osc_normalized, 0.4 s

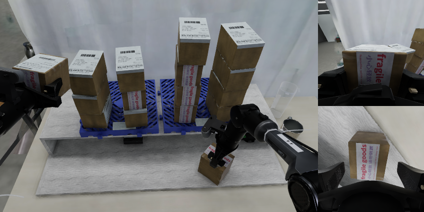R 305 -221 156, 9 7 -99, -77 64 -3, 99. L 335 288 460, 97 -18 -15, -19 -98 -8, 77. Camera -131 0 828, 71 -1 -71, -2 -100 0

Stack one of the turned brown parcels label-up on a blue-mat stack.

[0.025, -0.015, -0.002, 0.028, 0.006, -0.061, -1.00, 0.030, -0.011, 0.062, -0.032, -0.057, -0.010, -0.20]
